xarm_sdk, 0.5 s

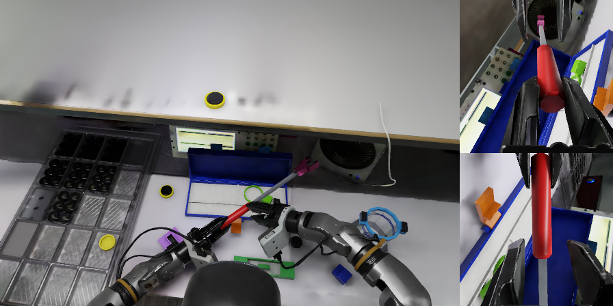R 310 -19 112, 36 80 -48, 31 39 87, 35. L 284 44 88, 65 -75 13, -30 -40 -87, 18. Camera -23 10 820, 57 5 -82, 10 -99 1
right.set_servo_cartesian([309.5, -18.6, 112.0, 119.2, -6.2, 152.3])
right.set_gripper_position(361)
left.set_servo_cartesian([284.3, 44.1, 87.9, -81.7, -29.0, -142.9])
left.set_gripper_position(186)

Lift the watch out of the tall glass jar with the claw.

right.set_servo_cartesian([318.4, -7.3, 100.9, 119.7, -5.9, 152.5])
right.set_gripper_position(350)
left.set_servo_cartesian([284.3, 44.1, 88.1, -81.8, -28.9, -142.9])
left.set_gripper_position(0)
